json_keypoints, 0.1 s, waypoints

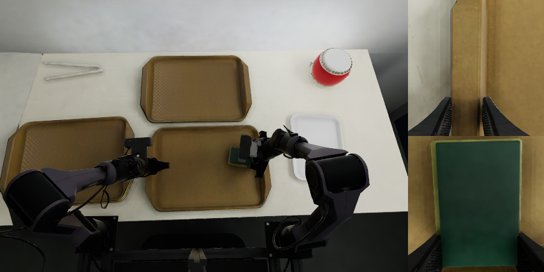R 264 -201 24, 6 23 -97, 99 -13 2, 56. L 220 163 38, 30 -7 -95, 7 -99 10, 27. Camera -12 -13 942, 36 -1 -93, 3 -100 2
{"right": {"points": [257.5, -228.9, 140.7, 226.3, -195.6, 23.4, 302.1, -205.9, 25.2]}, "left": {"points": [184.3, 171.0, 152.7, 221.8, 139.2, 40.7, 218.3, 185.9, 36.2]}}

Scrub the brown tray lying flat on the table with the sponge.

{"right": {"points": [202.3, -231.6, 130.7, 188.2, -200.8, 14.2, 223.1, -204.4, 14.3]}, "left": {"points": [183.2, 170.6, 151.0, 218.8, 152.6, 37.4, 217.2, 172.4, 35.5]}}
